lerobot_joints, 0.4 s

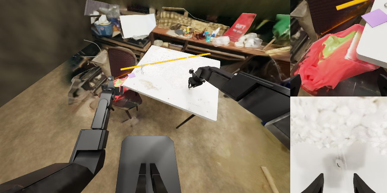R joints -50 34 63 -44 -64 5 69, 635 -363 43, -1 0 -100, 20 -98 0, 37. L joints 6 -9 -1 86 -1 0 -35, 607 265 83, 84 8 -54, -1 -99 -16, 99. Torso joints 40. Base. Camera 219 26 594, 50 0 -86, 0 -100 0
{"right_j1.pos": -50.2, "right_j2.pos": 34.1, "right_j3.pos": 63.4, "right_j4.pos": -44.1, "right_j5.pos": -63.8, "right_j6.pos": 4.5, "right_j7.pos": 68.9, "right_grip.pos": 37, "left_j1.pos": 5.6, "left_j2.pos": -8.7, "left_j3.pos": -1.1, "left_j4.pos": 86.4, "left_j5.pos": -0.6, "left_j6.pos": -0.2, "left_j7.pos": -34.8, "left_grip.pos": 99, "t1.pos": 40.0, "forward.pos": 0.0, "left.pos": 0.0, "turn_left.pos": 0.0}

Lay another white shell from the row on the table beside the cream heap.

{"right_j1.pos": -50.2, "right_j2.pos": 33.6, "right_j3.pos": 63.9, "right_j4.pos": -41.7, "right_j5.pos": -63.3, "right_j6.pos": 5.5, "right_j7.pos": 67.0, "right_grip.pos": 38, "left_j1.pos": 5.6, "left_j2.pos": -8.7, "left_j3.pos": -1.1, "left_j4.pos": 86.4, "left_j5.pos": -0.6, "left_j6.pos": -0.2, "left_j7.pos": -34.8, "left_grip.pos": 99, "t1.pos": 40.0, "forward.pos": 0.0, "left.pos": 0.0, "turn_left.pos": 0.0}
